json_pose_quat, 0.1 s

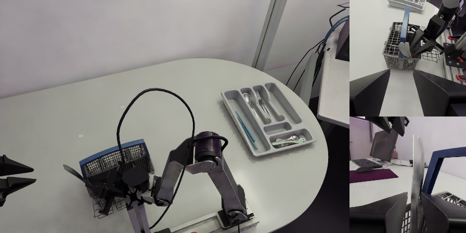R 218 117 143, 55 83 -14, 84 -54 11, 22. L 234 251 248, 14 -71 -69, -98 -20 1, 39. Camera -213 -5 867, 62 -23 -75, -34 -94 0
{"right": {"position": [0.218, 0.117, 0.143], "rotation": [0.279, -0.644, -0.393, -0.594], "gripper": 0.022}, "left": {"position": [0.234, 0.251, 0.248], "rotation": [0.251, 0.713, -0.578, 0.305], "gripper": 0.039}}

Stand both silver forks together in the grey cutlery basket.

{"right": {"position": [0.218, 0.115, 0.142], "rotation": [0.279, -0.645, -0.396, -0.591]}, "left": {"position": [0.234, 0.251, 0.247], "gripper": 0.040}}
